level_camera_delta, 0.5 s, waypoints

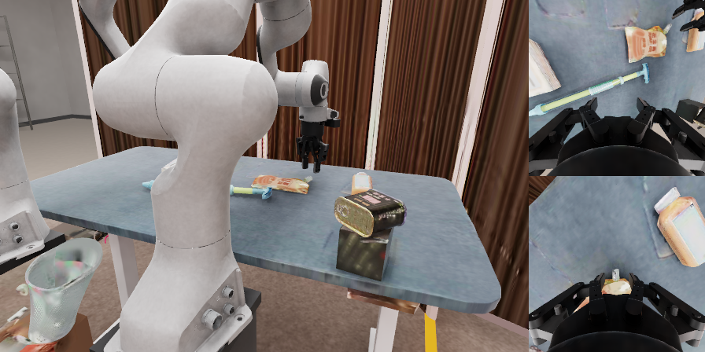R 156 330 1035, 0 100 -1, 56 -1 -83, 48. L -165 243 949, 27 95 -17, 86 -32 -41, 78. Camera 393, 0 33 94, 100 0 0

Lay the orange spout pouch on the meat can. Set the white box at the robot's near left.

R498494498501500500500 L383526611513475529507
